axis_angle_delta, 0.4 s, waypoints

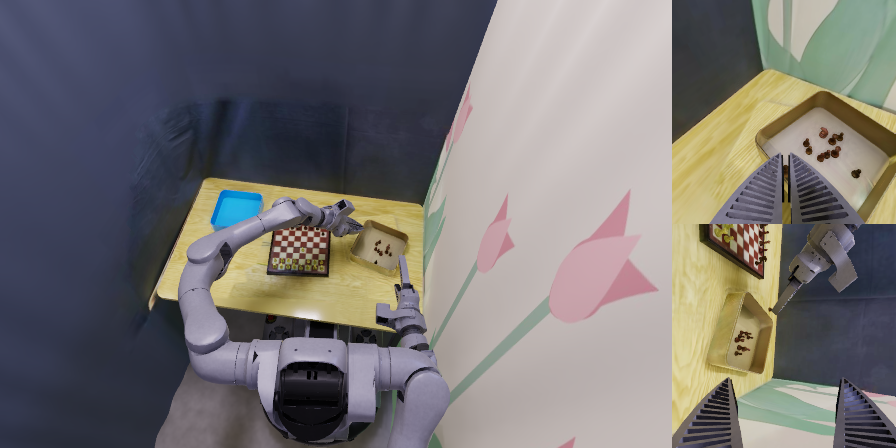R 369 -254 213, 94 2 -34, 34 2 94, 119. L 613 -136 98, 30 -64 -71, -91 -42 1, 6. Camera -187 -29 1333, 55 -1 -83, 2 -100 3

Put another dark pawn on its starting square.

left position: 1.0 12.0 -0.3; rotation: 0.05 -0.14 -0.99 4.0; gripper: 0.2
